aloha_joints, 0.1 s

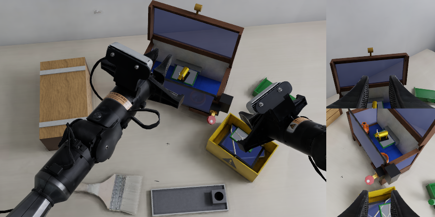R joints 12 68 -50 21 34 -32, 317 -192 251, 66 34 -66, 50 -87 5, 25. L joints -36 92 -75 -15 2 15, 399 -13 367, 77 -60 -21, -61 -79 -1, 24. Camera 4 33 950, 44 -6 -89, -13 -99 0
[-0.633, 1.601, -1.311, -0.268, 0.036, 0.261, 0.24, 0.210, 1.182, -0.877, 0.371, 0.586, -0.565, 0.25]

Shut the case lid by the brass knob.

[-0.644, 1.706, -1.407, -0.279, -0.014, 0.257, 0.28, 0.213, 1.078, -0.810, 0.281, 0.542, -0.425, 0.26]
